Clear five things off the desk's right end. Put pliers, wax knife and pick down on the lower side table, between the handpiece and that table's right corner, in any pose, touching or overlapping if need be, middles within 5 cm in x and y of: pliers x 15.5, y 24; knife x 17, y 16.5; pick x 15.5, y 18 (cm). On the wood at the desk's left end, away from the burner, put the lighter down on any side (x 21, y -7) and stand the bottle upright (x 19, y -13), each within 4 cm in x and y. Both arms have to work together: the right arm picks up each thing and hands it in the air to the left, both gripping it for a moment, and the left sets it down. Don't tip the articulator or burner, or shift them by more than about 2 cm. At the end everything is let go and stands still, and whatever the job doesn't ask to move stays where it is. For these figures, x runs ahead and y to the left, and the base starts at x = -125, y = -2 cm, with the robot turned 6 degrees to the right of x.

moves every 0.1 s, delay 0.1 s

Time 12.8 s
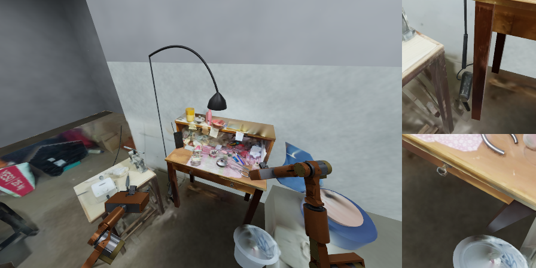C532 R577637370490578561599500515084e602649279 L420654361503542591600500497084e394647218 E500532

B519502497
B519502496
B519502496
B519502496
B519502497
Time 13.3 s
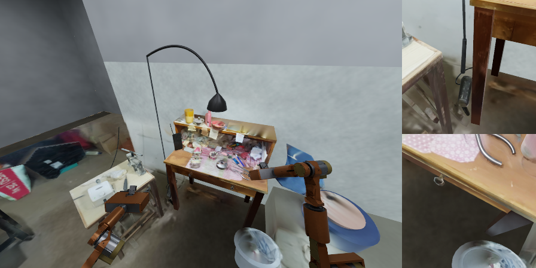C532 R571639370491578561599500515084e597650280 L414655362503542591600500497084e389648218 E500532

B519502497
B519502497
B519502496
B519503496
B519503496
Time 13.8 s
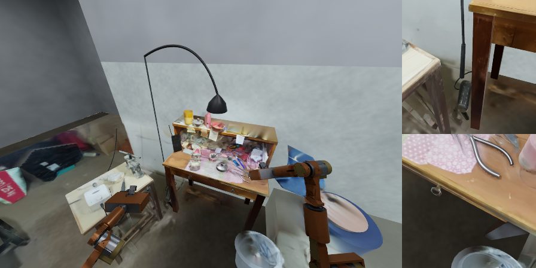C531 R575640371490578561599500515084e600651281 L418656363503542591600500497084e393650219 E500532

B519503497
B519502496
B519502496
B519502497
B519502497
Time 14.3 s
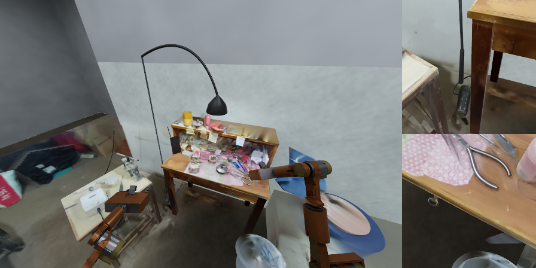C532 R576641369490578561599500515084e601652279 L419657361503542591600500497084e393650217 E500532

B519502496
B519502496
B519502496
B519502497
B519502497
